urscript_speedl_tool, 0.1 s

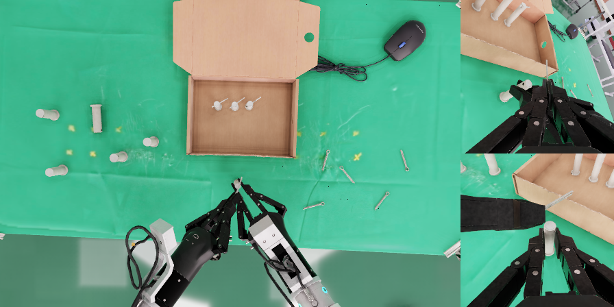R 6 824 -105, -50 52 69, 82 1 58, 13. L -3 766 -124, 58 38 72, 68 -71 -18, 2. Camera 871, -1 100 -4, 100 1 0

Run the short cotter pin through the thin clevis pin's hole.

speedl(in_tool([0.000, 0.001, 0.000, 0.34, 0.03, -0.16]), a=5) # right
rq_move(255) # right
speedl(in_tool([0.000, 0.000, 0.000, 0.00, 0.00, 0.00]), a=5) # left
rq_move(255) # left
